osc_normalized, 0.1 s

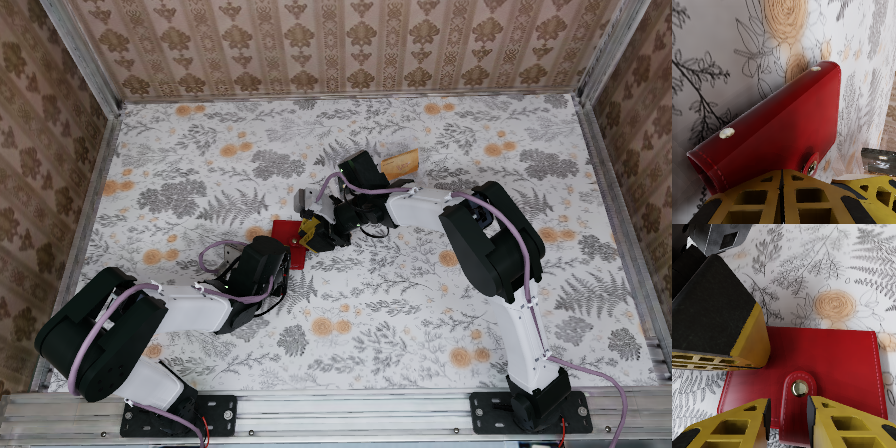R 334 87 50, -10 83 -54, 99 6 -11, 20. L 301 135 33, 75 -20 -63, 61 -16 78, 0. Camera -162 -1 947, 50 3 -86, 0 -100 -3

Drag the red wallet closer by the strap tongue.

[0.000, -0.002, 0.005, 0.002, -0.002, 0.003, 0.58, 0.000, 0.000, 0.000, 0.000, 0.000, 0.000, 0.99]
